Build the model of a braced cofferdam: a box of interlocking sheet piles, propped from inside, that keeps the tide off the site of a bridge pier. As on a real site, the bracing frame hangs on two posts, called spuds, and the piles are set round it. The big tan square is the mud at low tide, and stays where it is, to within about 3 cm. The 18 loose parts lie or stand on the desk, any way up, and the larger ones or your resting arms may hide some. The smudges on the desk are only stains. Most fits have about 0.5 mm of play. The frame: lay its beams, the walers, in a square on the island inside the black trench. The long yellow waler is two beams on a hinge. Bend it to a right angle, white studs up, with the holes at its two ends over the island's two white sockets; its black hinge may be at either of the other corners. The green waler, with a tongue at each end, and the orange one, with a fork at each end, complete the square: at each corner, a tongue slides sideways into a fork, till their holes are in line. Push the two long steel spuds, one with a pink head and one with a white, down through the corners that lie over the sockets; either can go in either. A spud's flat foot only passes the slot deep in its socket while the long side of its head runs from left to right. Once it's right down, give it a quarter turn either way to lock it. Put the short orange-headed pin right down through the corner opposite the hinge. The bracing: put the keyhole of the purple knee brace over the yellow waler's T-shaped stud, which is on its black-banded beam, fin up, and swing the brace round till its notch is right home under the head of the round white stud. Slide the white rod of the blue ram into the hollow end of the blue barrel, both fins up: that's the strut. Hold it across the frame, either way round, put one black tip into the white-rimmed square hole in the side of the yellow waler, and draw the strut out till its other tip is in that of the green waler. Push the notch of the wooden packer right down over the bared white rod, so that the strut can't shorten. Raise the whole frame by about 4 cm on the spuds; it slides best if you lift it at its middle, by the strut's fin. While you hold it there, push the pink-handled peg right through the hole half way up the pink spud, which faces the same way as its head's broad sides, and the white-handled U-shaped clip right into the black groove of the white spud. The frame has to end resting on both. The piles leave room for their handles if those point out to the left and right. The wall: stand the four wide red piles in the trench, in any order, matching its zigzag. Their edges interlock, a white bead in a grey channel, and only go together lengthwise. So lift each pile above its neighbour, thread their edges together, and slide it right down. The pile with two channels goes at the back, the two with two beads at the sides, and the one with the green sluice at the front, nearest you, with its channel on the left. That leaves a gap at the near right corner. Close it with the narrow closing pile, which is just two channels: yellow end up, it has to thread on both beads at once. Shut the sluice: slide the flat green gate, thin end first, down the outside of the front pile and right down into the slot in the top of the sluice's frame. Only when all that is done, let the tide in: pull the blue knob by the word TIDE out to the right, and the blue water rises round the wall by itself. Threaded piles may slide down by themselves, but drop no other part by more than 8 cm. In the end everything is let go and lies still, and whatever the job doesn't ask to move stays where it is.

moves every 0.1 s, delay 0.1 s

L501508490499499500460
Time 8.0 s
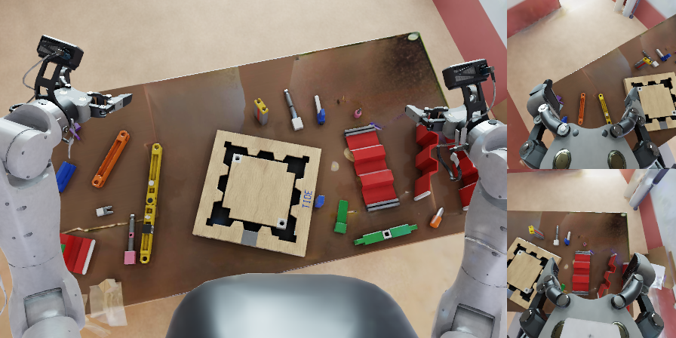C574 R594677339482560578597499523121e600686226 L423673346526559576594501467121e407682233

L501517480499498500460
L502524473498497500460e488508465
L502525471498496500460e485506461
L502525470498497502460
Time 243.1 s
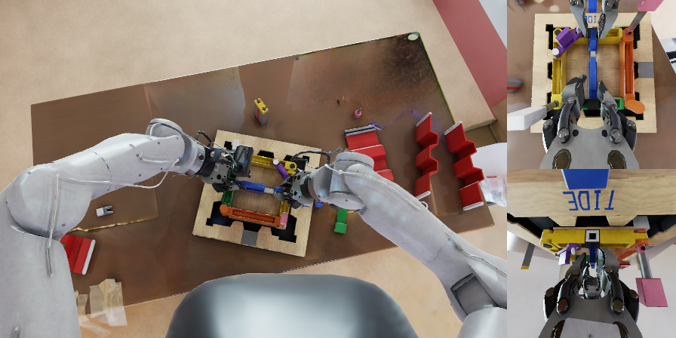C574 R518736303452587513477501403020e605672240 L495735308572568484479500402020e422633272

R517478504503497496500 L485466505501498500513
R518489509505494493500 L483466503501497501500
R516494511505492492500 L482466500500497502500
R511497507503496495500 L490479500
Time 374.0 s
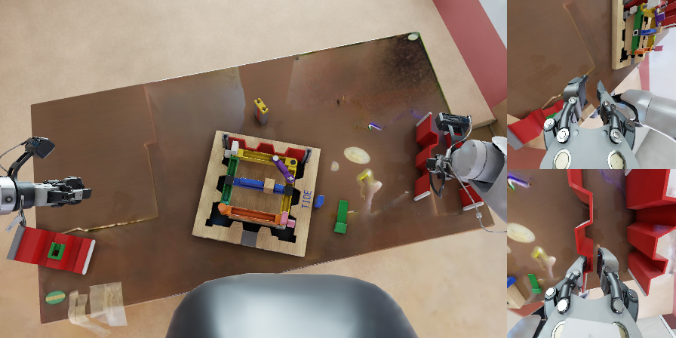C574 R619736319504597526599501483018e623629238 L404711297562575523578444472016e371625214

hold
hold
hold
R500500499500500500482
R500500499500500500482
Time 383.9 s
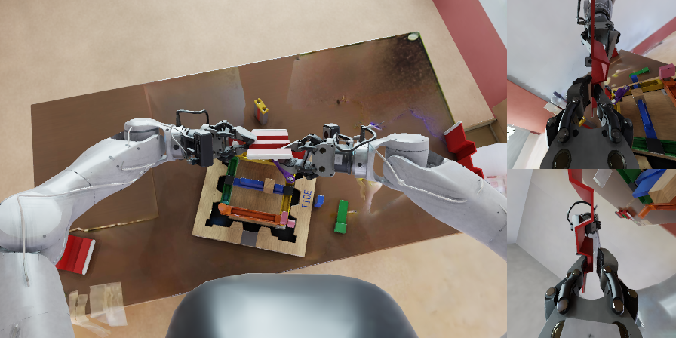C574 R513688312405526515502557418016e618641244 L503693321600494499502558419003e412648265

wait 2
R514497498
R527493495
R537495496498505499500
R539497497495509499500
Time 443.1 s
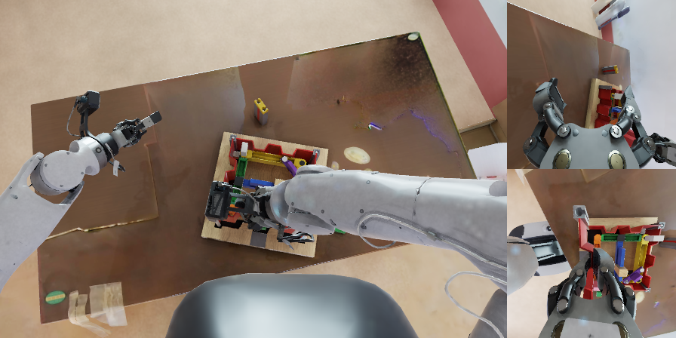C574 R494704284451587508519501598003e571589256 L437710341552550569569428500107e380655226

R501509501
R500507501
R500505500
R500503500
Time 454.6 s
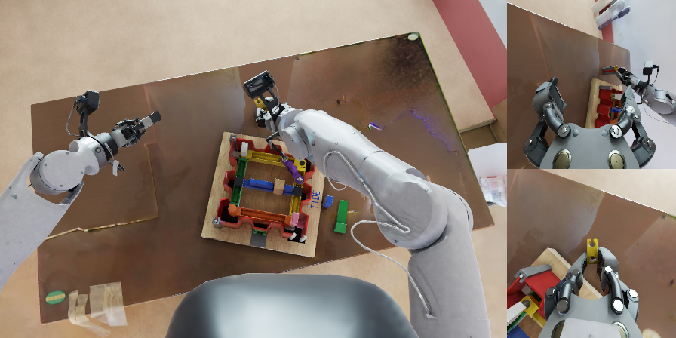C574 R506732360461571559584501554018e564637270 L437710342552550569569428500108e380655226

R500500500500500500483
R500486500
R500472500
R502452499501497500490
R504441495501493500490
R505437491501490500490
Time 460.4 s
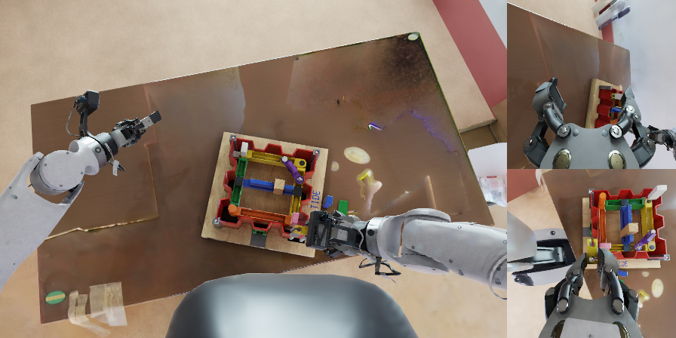C574 R529707273428568514520501598018e618603236 L437710342552550569569428500108e380655226

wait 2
R500502500
R500505500
R500507500
R500507500
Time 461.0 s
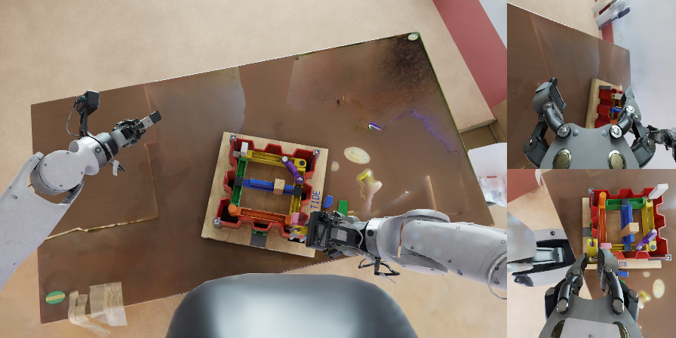C574 R529708273428568515521501598018e618604237 L437710342552550569569428500108e380655226

R501506500
R502508499
R503508499
R504508498
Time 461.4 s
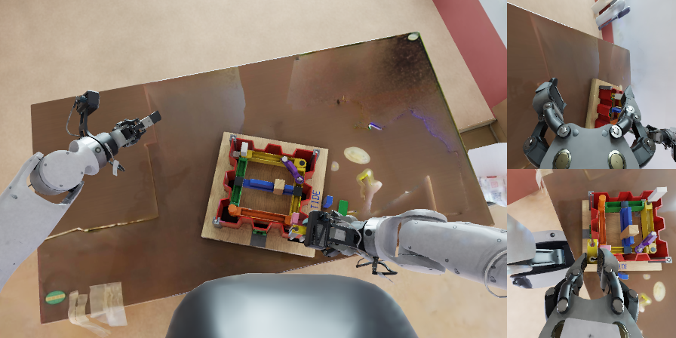C574 R528708274427566515521501598018e618605238 L437710342552550569569428500108e380655226

R505508498
R506508498
R506508498
R506508498
R506508498
R506508498
R506508498
R506508497
R506508497
R506508498
R506508498
R506503497499501499490
R506499497500501501490
R505495498501501502490
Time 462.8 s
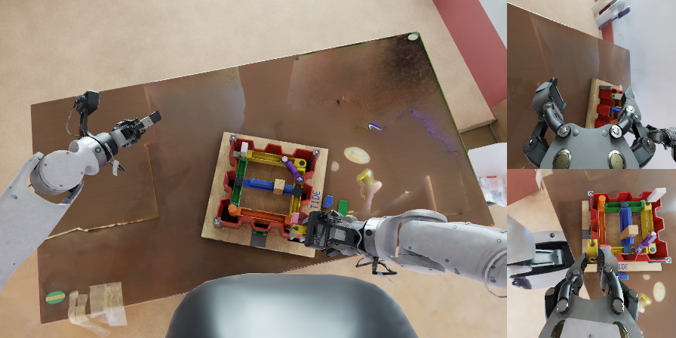C574 R528708273426566515521501598018e618605237 L437710342552550569569428500108e380655226

R502492499501501502490
R500493499
R500496499
hold
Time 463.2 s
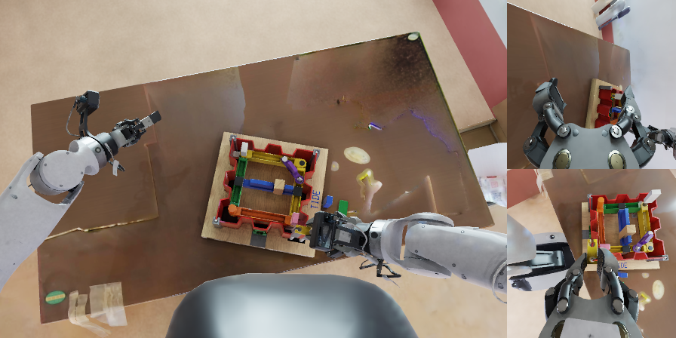C574 R530706273425564517522500598018e620605235 L437710342552550569569428500108e380655226

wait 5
R500503500
R499507500
R500506500
R500505500
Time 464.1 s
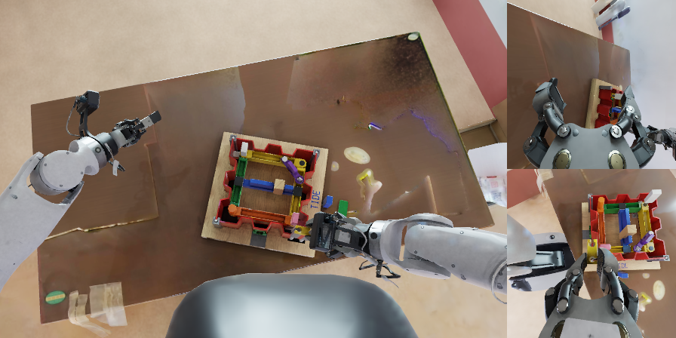C574 R529707273425564517522500598018e620606235 L437710342552550569569428500108e380655226

R500506501
R500507500
R500507500
R500505500
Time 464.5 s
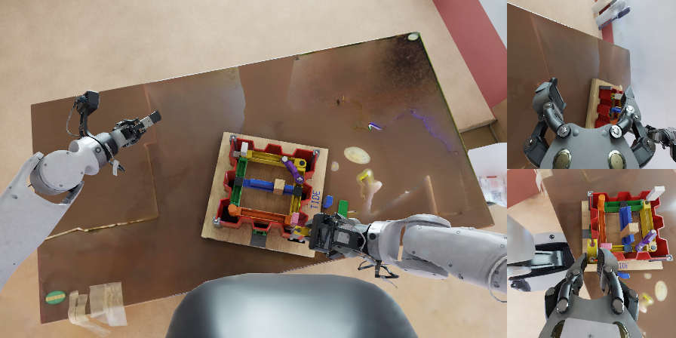C574 R529709273425564517522500598018e620607236 L437710342552550569569428500108e380655226

R500503500
hold
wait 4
R500505500501499500490
R499509500501499501490
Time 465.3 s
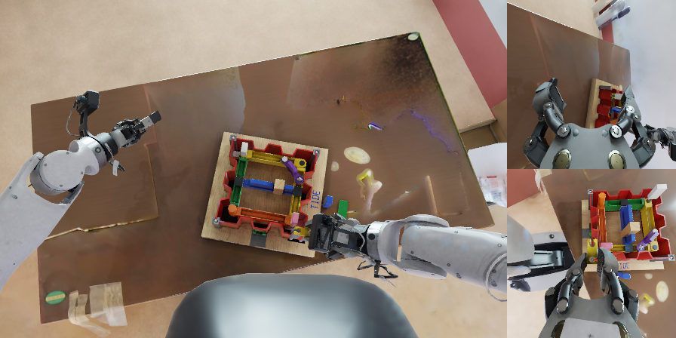C574 R529710273425564517522500598018e619608237 L437710342552550569569428500108e380655226

R499512500500499502490
R499513500
R500516500
R500517499
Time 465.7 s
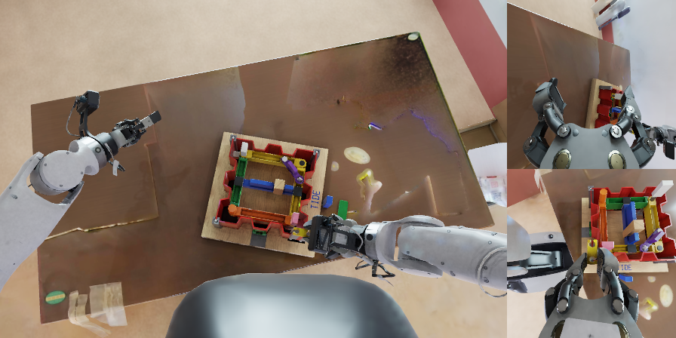C574 R529715273424563516520500598018e619611240 L437710342552550569569428500108e380655226

R500512499
R500510499
R500510500
R500511500
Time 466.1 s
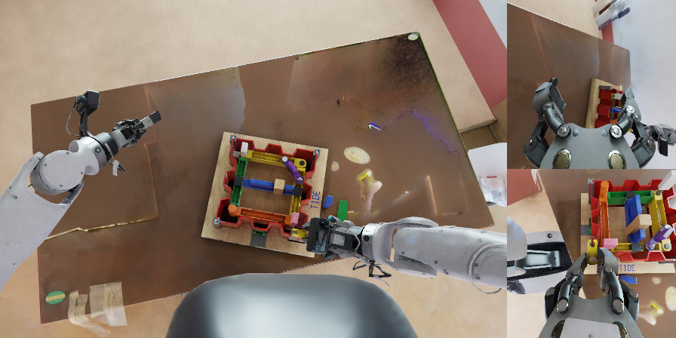C574 R529719273424563516520500598018e618615243 L437710342552550569569428500108e380655226

R500509500
R501506500
R501506500
R500507500
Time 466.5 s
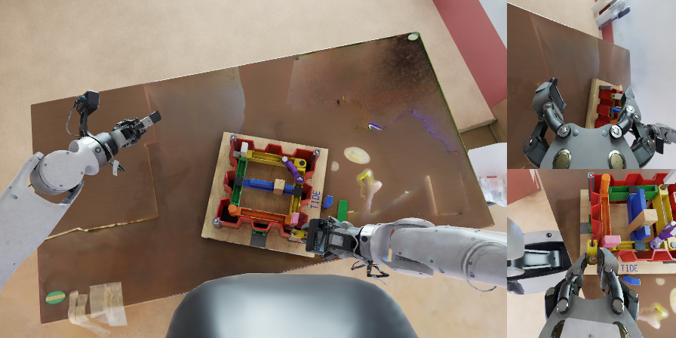C574 R529723273424563516520500598018e617617244 L437710342552550569569428500108e380655226

R500508499
R500506499
R501503500
hold
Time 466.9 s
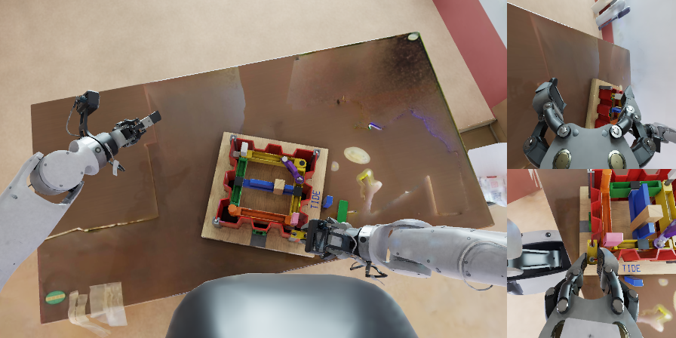C574 R529725273424563516521500598018e616618245 L437710342552550569569428500108e380655226

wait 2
R500500500500499500514
R500500500500499500509
R500500500500500500507
hold
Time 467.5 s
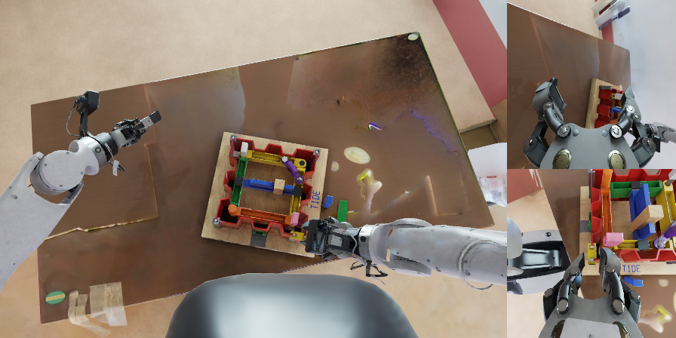C574 R529725273423562516520500598026e616618246 L437710342552550569569428500108e380655226

hold
hold
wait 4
R509491498500500500517
R518482496500500500517
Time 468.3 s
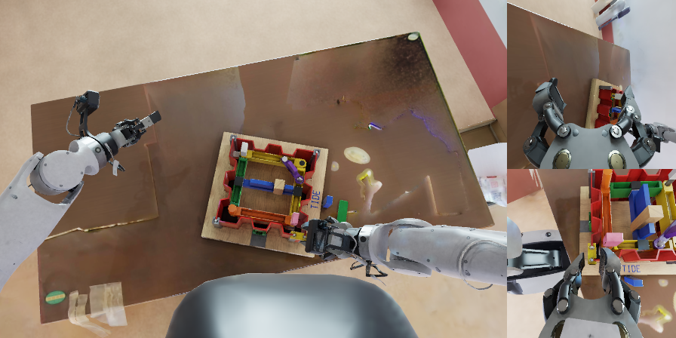C574 R530724272423562515520500598029e616618245 L437710342552550569569428500108e380655226

R521486500503495496511
R518494502506490492500
R514499503507487490500
R512502504508485489500
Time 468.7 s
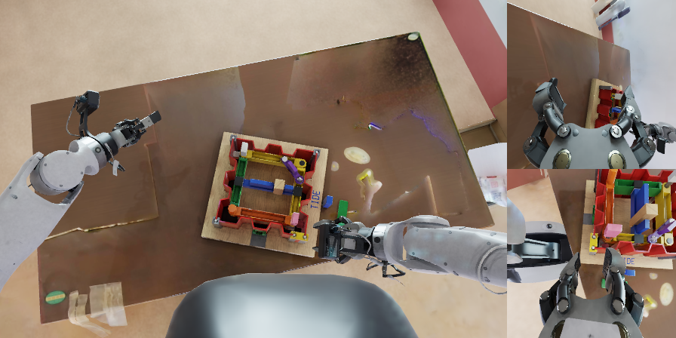C574 R536721271426567511510495599042e618612241 L437710342552550569569428500108e380655226

R511504504508485488500
R511504504507485488500
R511504503507485488500
R511505505507485488500
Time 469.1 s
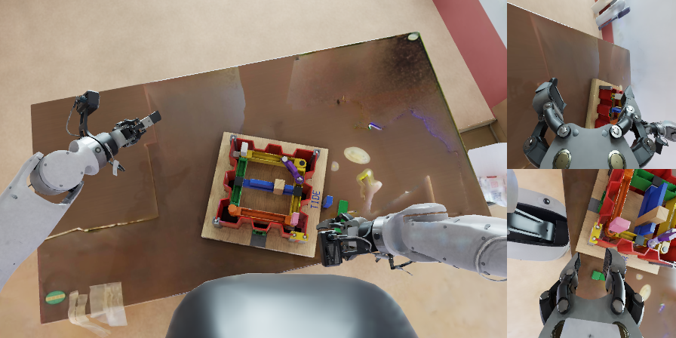C574 R540722271434575504490486599042e614607244 L437710342552550569569428500108e380655226

R510505504507485488500
R510504504508485488500
R509504504507485489500
R508504503507485489500
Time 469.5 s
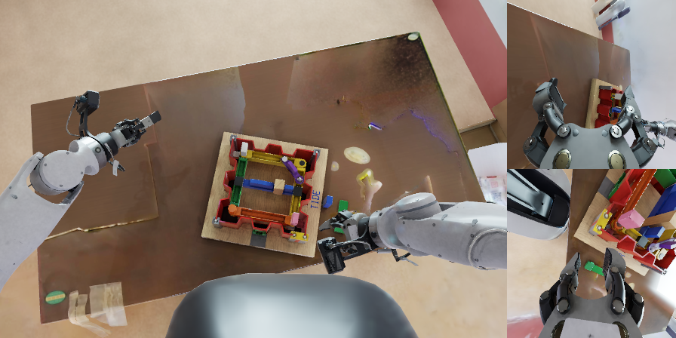C574 R544725273447585500467479592042e608602247 L437710342552550569569428500108e380655226

R509505504507485488500
R509505503507484489500
R508505502507484489500
R509505503507485488500
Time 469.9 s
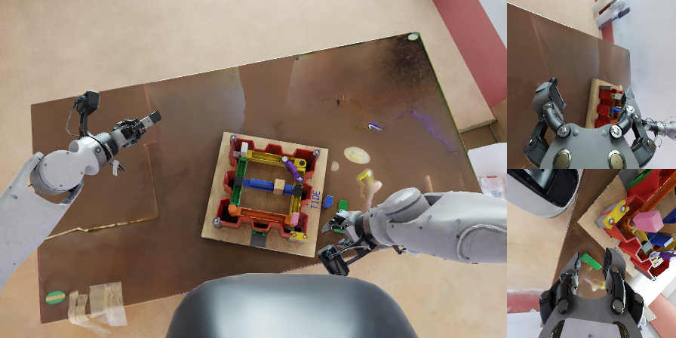C574 R548727274463593499442478579042e600598251 L437710342552550569569428500108e380655226

R508505503507485489500
R508505503507485489500e484496507
R508505502506485489500
R507506501506484489500
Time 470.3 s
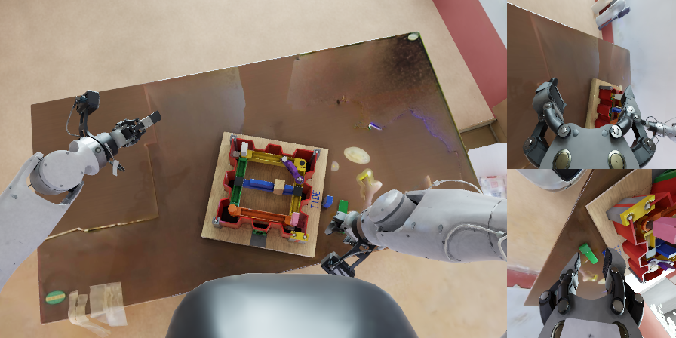C574 R552729275478597503424481562042e593596254 L437710342552550569569428500108e380655226

R507507501506484488500
R507507500506485488500
R507507500506485489500
R507508500506484489500
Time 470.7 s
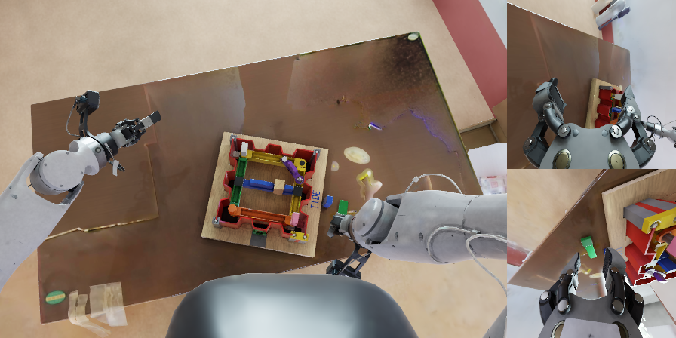C574 R555732276492599510411489543042e585595257 L437710342552550569569428500108e380655226

R507508500506485488500
R506509500506485488500
R503509499503490493500
R501509499500496498500
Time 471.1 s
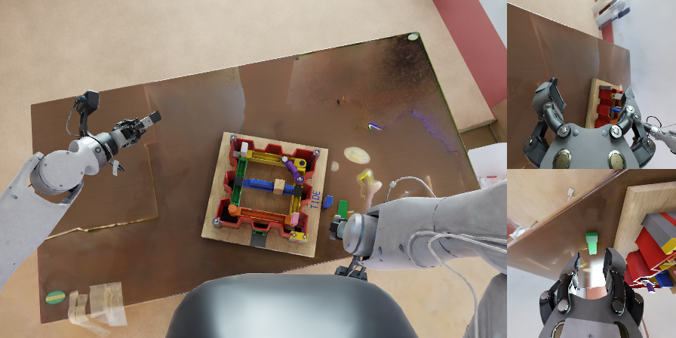C574 R558735277504598518403499524042e576596260 L437710342552550569569428500108e380655226

R502508502
R502508503
R502508502501499499500
R501507502
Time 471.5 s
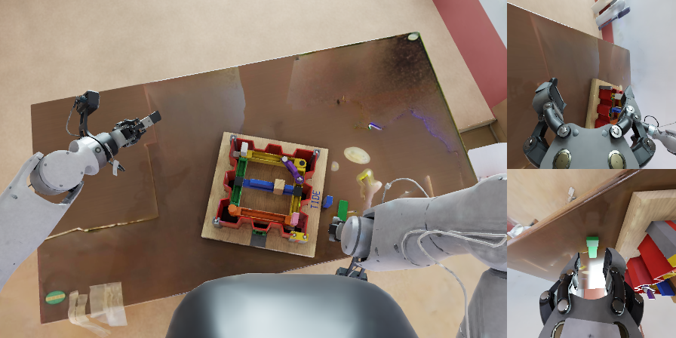C574 R558738277504598518403500522042e575599262 L437710342552550569569428500108e380655226

R501504502
R501501502
hold
hold
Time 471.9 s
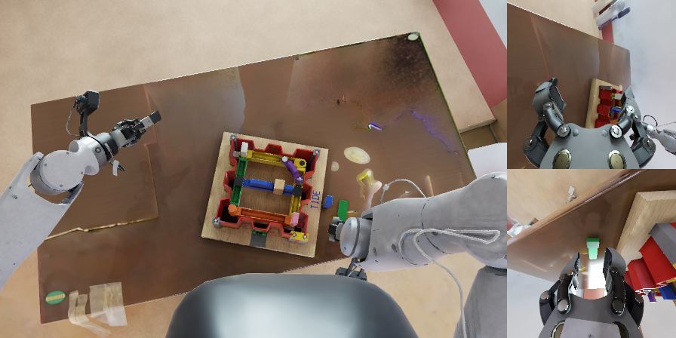C574 R558739277505598519402501522042e575601263 L437710342552550569569428500108e380655226

hold
R500508502
R500515503
R500513502
R500511502
R500511503
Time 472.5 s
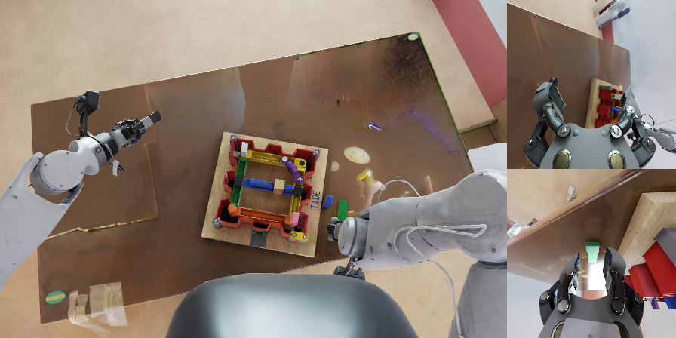C574 R558743278505598519402501522042e574605265 L437710342552550569569428500108e380655226

R501511502
R501509501501500500500
R501506501
R500506501
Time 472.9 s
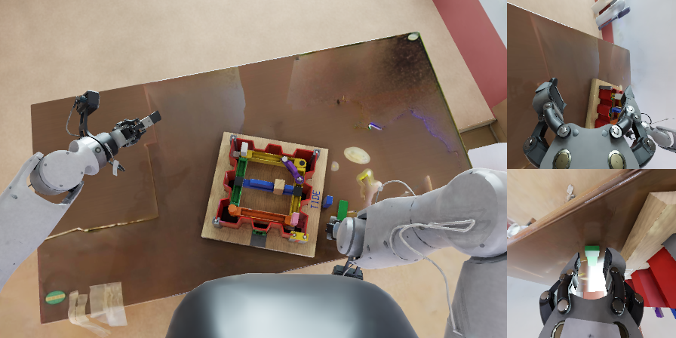C574 R559747279505598520402500522042e574608266 L437710342552550569569428500108e380655226

R500507502
R500508502
R501507501
R501504501
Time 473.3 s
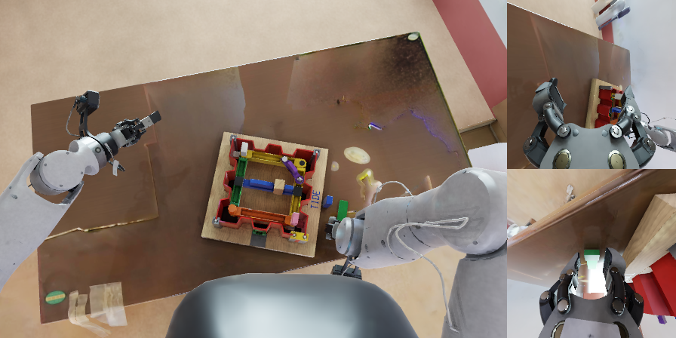C574 R559750280505598520402500522042e574610267 L437710342552550569569428500108e380655226

hold
hold
hold
R500500500500500500460 L500500500500500501460
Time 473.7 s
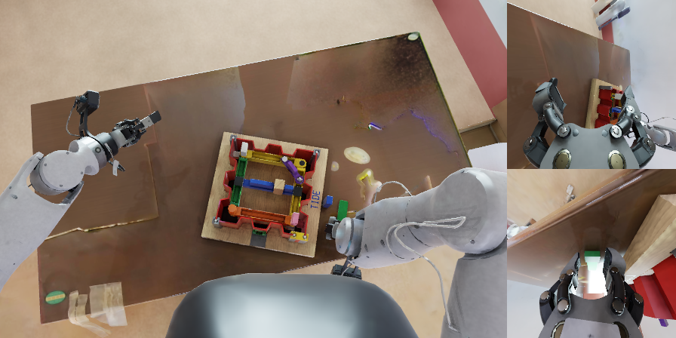C574 R559750280505598520402500522042e573611267 L437710342552550569569428500108e380655226

R500500500500500500460 L500500500500500501460
R500500500500500500470 L500500500500500500460
R500500500500500500473 L500500500500500500460
R500500500500500500473 L500500500500500500460
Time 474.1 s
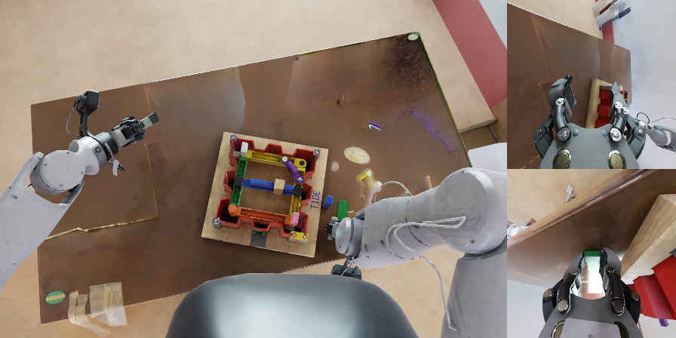C574 R559750280505598520402500522027e573611267 L437710342552551569570428500058e380655226

R500500500500500500473 L500500500500500500467
L500500500500500500482
L500500500500500500493
hold
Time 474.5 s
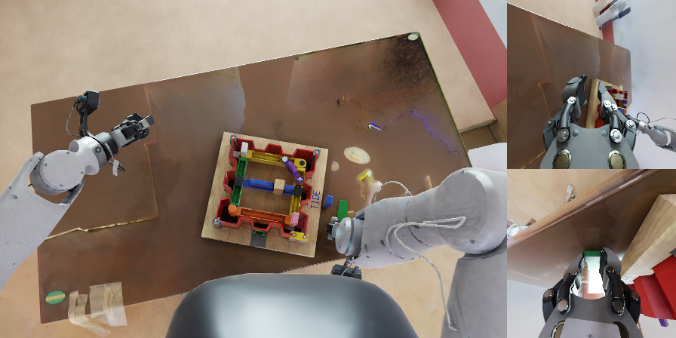C574 R559750280505598520402500522027e573611267 L437710342552551569570428500018e380655226

hold
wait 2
R500486500 L510493495496503500500
R500472500 L519486490492506499500
R489459507502496505490 L531475486490510498500
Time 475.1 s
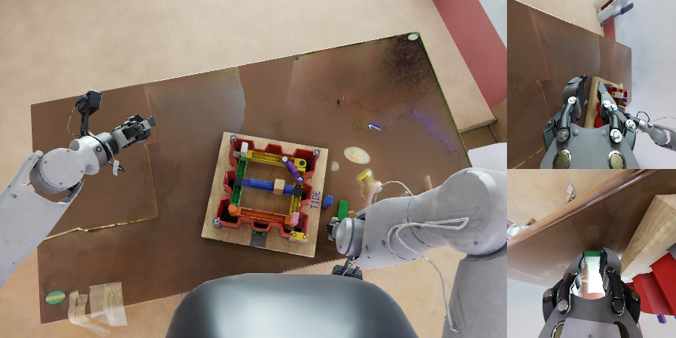C574 R559747279505598519402501521027e574608266 L439709340554554565570428502018e380655227

R477454513503493510490 L535472484487511498500
R473460516503492511490 L534472486489510498500
R474468516503492510490 L531476489491509498500
R475472514503493510490 L528480488491508498500
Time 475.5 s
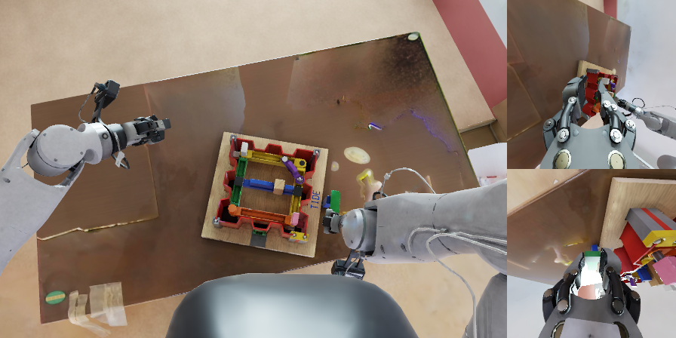C574 R550732283491597521401488511027e576595260 L451700334563562547568427505018e381652232

R485482509502496506490 L517486494495505499500
R484483509501496506490 L516487494495505499500
R478479510501494509490 L521486490492507499500
R474473517503493510490 L527480489491508498500
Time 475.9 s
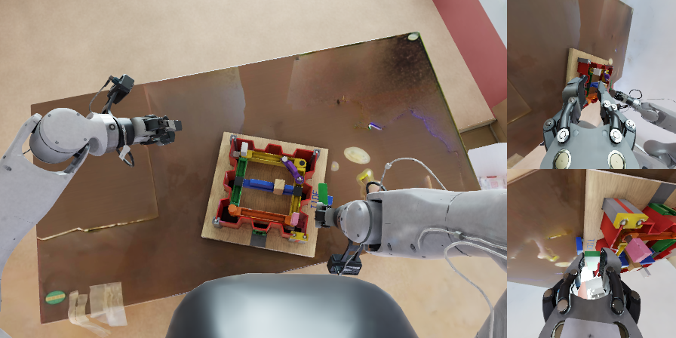C574 R542725286479595521403477503027e578591256 L459694330567565534568427507018e384652237

R485482512502496506490 L517486494494505499500
R484482511502496506490 L517487494494505499500
R478478511502494509490 L520486490492506499500
R474473516503492510490 L527480488491508498500
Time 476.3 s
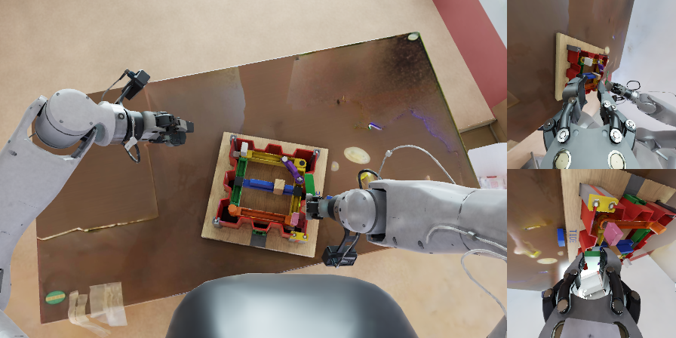C574 R534717290467592521406467495027e581588254 L467689326571567521567426509018e387651243

R484483511502496506490 L517487493494505499500
R484483511503496506490 L517487494495505499500
R478478511502494509490 L520486490492506499500
R474473516503493510490 L527481488491508498500
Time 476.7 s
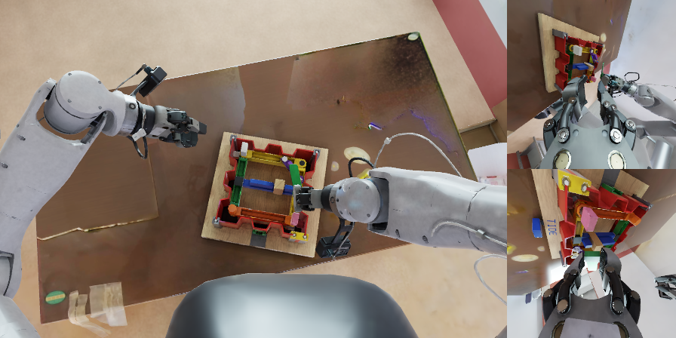C574 R526710294455587519411457486027e582587252 L475683323573568508567426511018e391650249

R485482512502496506490 L517487493494505499500
R484483510502495506490 L517492494495504499500
R478478511502493509490 L521493491493505499500
R474474515502493510490 L528492488492507499500
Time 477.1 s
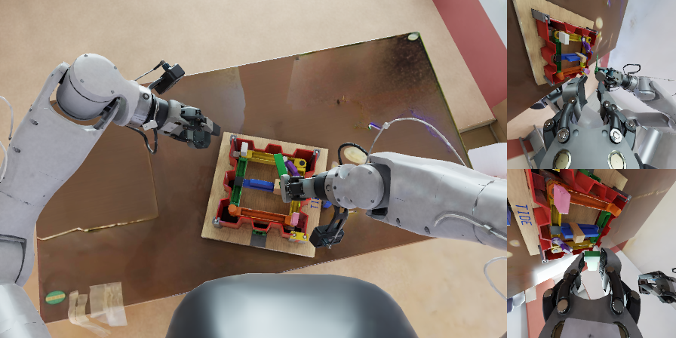C574 R519703297446583517416450479027e584587252 L481679320574567498566426513018e396648254

R485484510501496506490 L518494493495504499500
R486486508502496505490 L511501497
R485486507501496506490 L507506499
R484484508501496506490 L509507498
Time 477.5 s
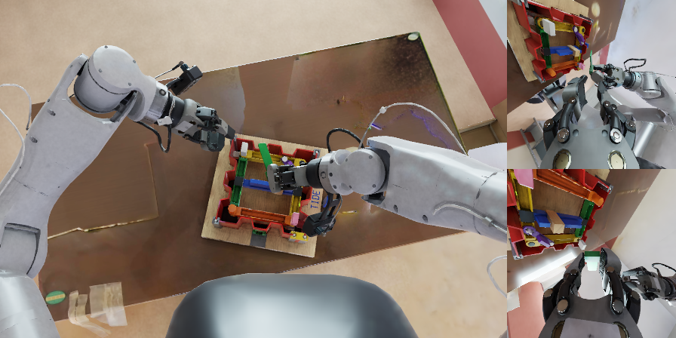C574 R510695301436575514425441470027e584588252 L489677317575565489566426514018e401648258

R488487507501497505490 L507506498
R490490506501497505490 L506505498
R494494504500498503490 L504503498
R495495503500499502490 L503502498
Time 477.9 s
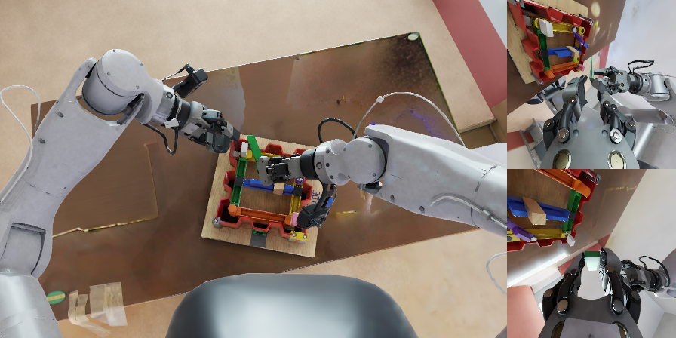C574 R505690304430571511430437466027e585589253 L491679317575565489566426515018e402649259

R494494502500499502490 L502501498
R494494502500498502490 L501501498
R494494503501498502490
R494495503501499503490
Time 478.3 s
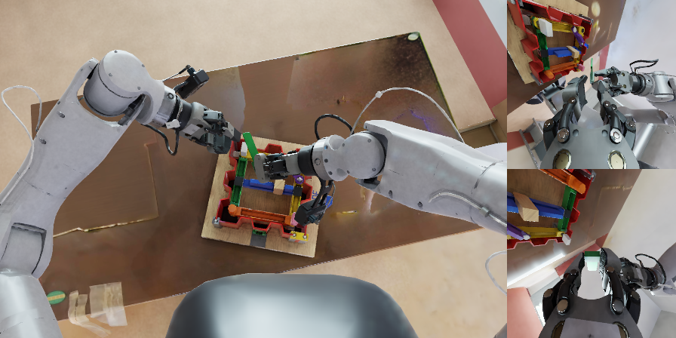C574 R503688305428569510433435464027e585590254 L491679317575565489566426515018e402649259

R495496502
R497497501
R499498501
hold
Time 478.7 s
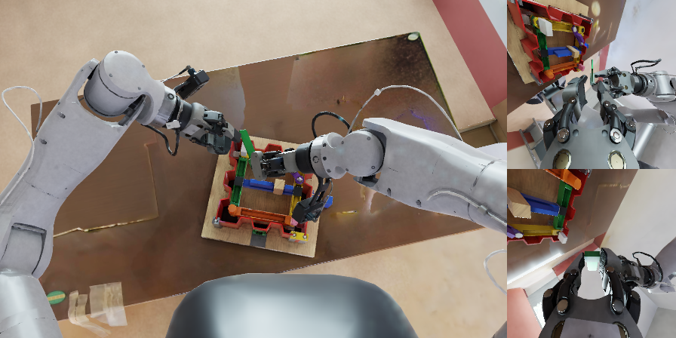C574 R502687305427567510434434463027e585591254 L491679316575565488566426515018e402649259

hold
L507505499
L512510499500501500500
L510508498
L507508499
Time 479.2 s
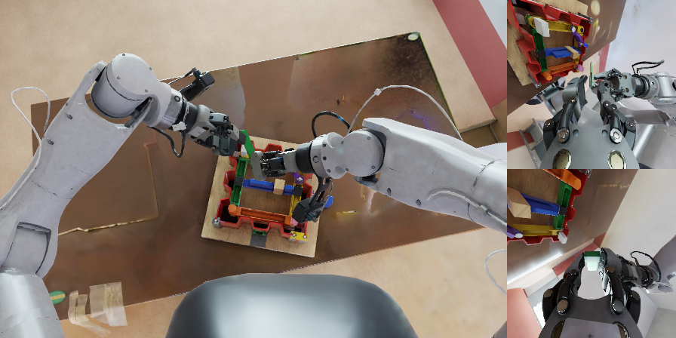C574 R502687305427567510434434463027e585591254 L494681316575565488566426514018e403650259

L507508500
L508509499
L507507499
L504505500
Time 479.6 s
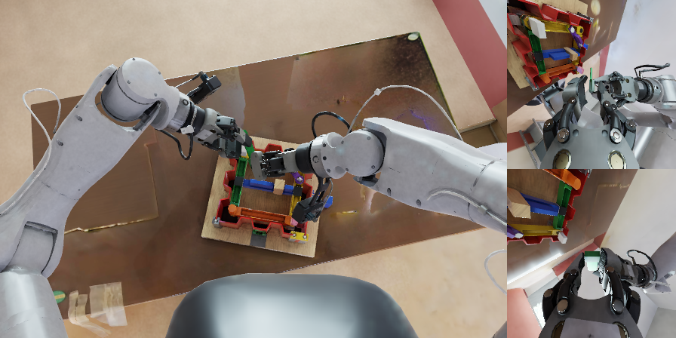C574 R502687305427567510434434464027e585591254 L497684315575565488566426514018e405652260

L504505500
L505506500
L505507499
L505506499
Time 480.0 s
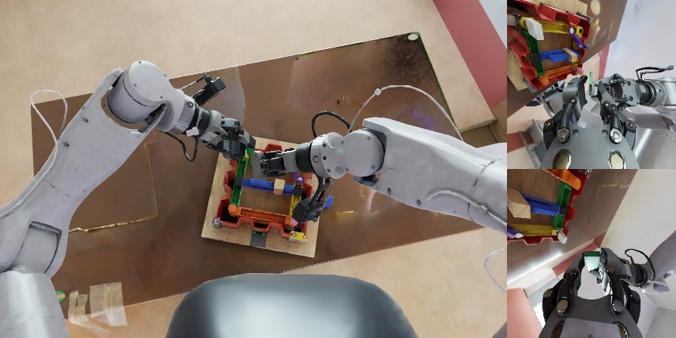C574 R502687305427567510434434464027e585591254 L499685315575565488566426514018e406653260

L503504500
hold
hold
hold
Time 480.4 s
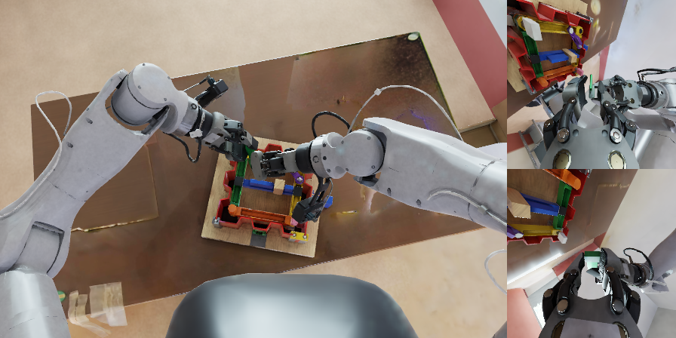C574 R502687305427567510434434464027e585591254 L500687315575565488566426514018e407653260

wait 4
L500500500500501500483
L500500500500501500483
L500499500500500500492
hold
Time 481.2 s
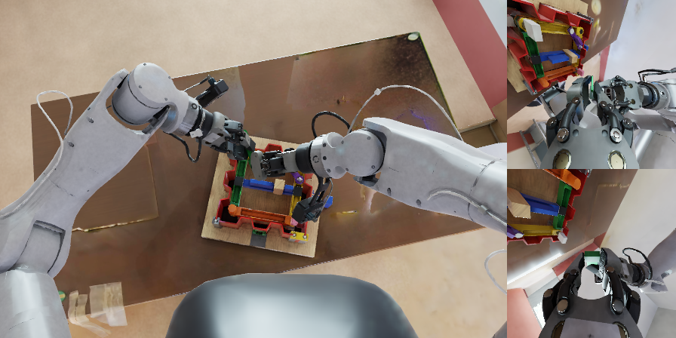C574 R502687305427567510434434464027e585591254 L500687315575565487566426514003e407653260

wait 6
R500500500500499500515
R500500500500499500515
R500500500500500500513
hold
